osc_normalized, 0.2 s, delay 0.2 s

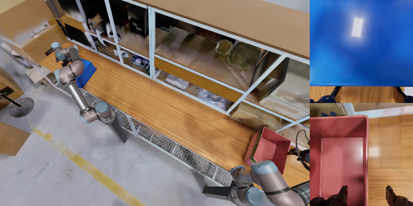R 409 -873 266, 5 8 -100, -7 -99 -8, 68. L 258 1443 118, 0 0 -100, -99 -17 0, 88. Camera -303 -58 1479, 41 25 -88, 51 -86 0

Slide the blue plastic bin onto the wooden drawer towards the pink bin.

[0.000, 0.000, 0.000, 0.000, 0.000, 0.000, -0.58, 0.013, -0.074, 0.003, 0.000, 0.000, 0.000, -1.00]
